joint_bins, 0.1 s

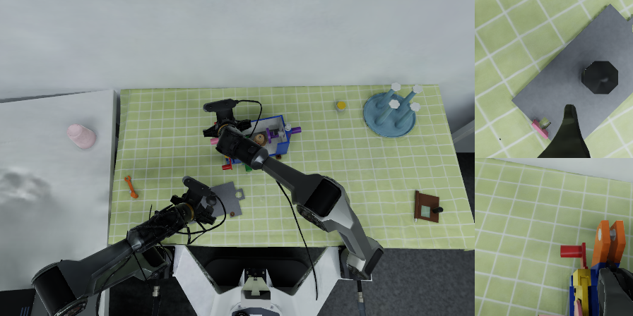R joints 53 125 -110 -31 51 53, 410 84 158, 61 13 -78, 20 -98 -1, 5. L joints -49 60 -26 15 38 -31, 160 161 94, 33 -19 -92, -49 -87 0, 53. Camera -4 -1 999, 33 5 -94, 0 -100 -6

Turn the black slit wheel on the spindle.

129 126 131 126 127 130 8 128 128 128 128 128 128 138
